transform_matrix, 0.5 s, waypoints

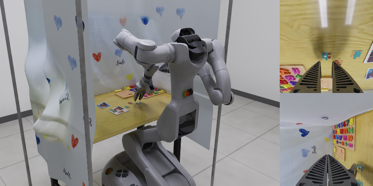R 427 -255 257, 93 -1 -37, -37 3 -93, 0. L 520 -114 36, 50 -4 -86, 7 100 0, 35. Camera -1018 1156 810, 72 -60 -34, -64 -77 0
right matrix: -0.016 -0.366 0.931 0.427 -1.000 0.027 -0.007 -0.255 -0.023 -0.930 -0.366 0.257; gripper: 0.000
left matrix: -0.863 0.066 0.501 0.520 0.055 0.998 -0.036 -0.114 -0.503 -0.003 -0.864 0.036; gripper: 0.035

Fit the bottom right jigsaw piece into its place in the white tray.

right matrix: -0.016 -0.365 0.931 0.427 -1.000 0.026 -0.006 -0.255 -0.022 -0.931 -0.365 0.257
left matrix: -0.863 0.067 0.501 0.520 0.057 0.998 -0.036 -0.114 -0.503 -0.002 -0.865 0.019; gripper: 0.037
